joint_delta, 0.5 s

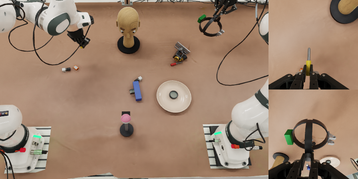R joints -5 29 -2 -81 21 91 41, 620 -499 250, -28 38 -88, -79 -61 -1, 18. L joints 13 13 -41 -127 12 139 -9, 495 253 160, 6 -4 -100, -47 -88 1, 13. Camera -202 -9 1072, 42 -2 -91, -3 -100 1

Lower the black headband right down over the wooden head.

R591394531487538507761482 L722549327523159541937488
